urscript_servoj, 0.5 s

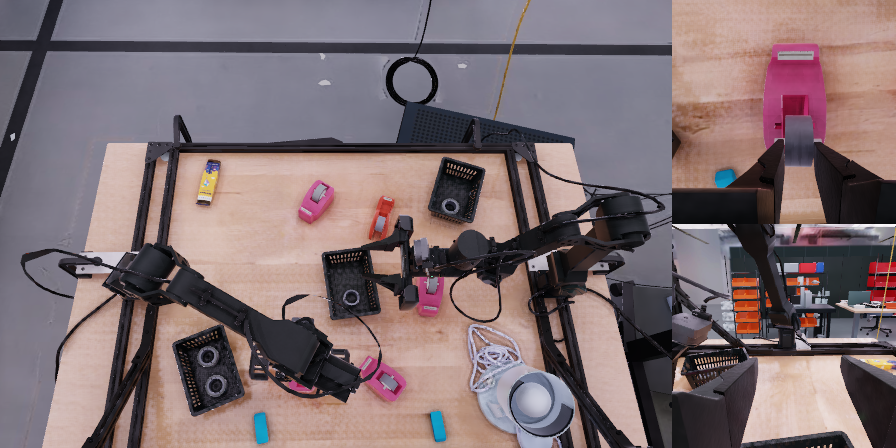R joints 1 97 29 70 1 0, -2 -27 190, 1 100 4, 100 -1 0, 50. L joints -27 121 103 -71 0 -114, -191 101 93, 0 0 -100, -7 -100 0, 18. Camera -302 61 1060, 40 -3 -92, -1 -100 3
servoj([0.0136, 1.6967, 0.5003, 1.2292, 0.0148, 0.0054]) # right
rq_move(105) # right
servoj([-0.4699, 2.1199, 1.7949, -1.2382, 0.0020, -1.9846]) # left
rq_move(202) # left

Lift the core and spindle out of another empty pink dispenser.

servoj([-0.4700, 2.1165, 1.8892, -1.3386, 0.0016, -1.9838]) # left
rq_move(255) # left
